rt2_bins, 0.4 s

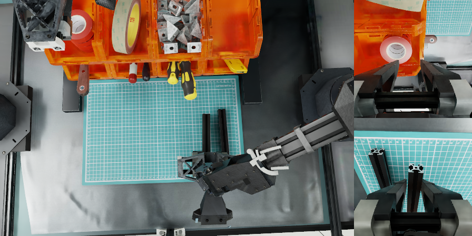R -133 -102 50, 22 -1 -97, 1 100 -1, 19. L 98 158 349, 0 2 -100, -100 0 0, 33. Camera -158 -29 810, 18 0 -98, -4 -100 -1

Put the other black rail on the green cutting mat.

0 128 128 116 128 128 128 255 128 128 128 128 128 128 108
